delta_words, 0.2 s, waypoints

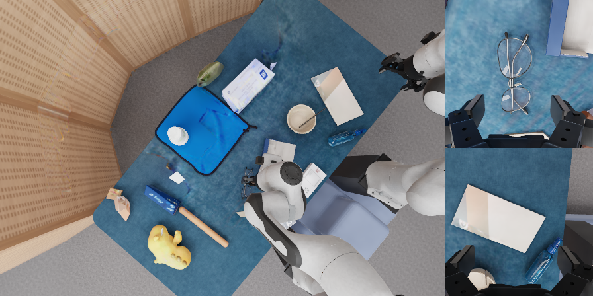R 577 881 281, 0 100 0, 77 0 -64, 85. L 133 1070 -84, -20 97 -16, 97 18 -15, 66. Camera 1167, 0 100 5, 100 0 0

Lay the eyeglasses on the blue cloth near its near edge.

R away 1 tipaway 0 open 1 L left 2 down 1 away 3 tipaway 0 open 1
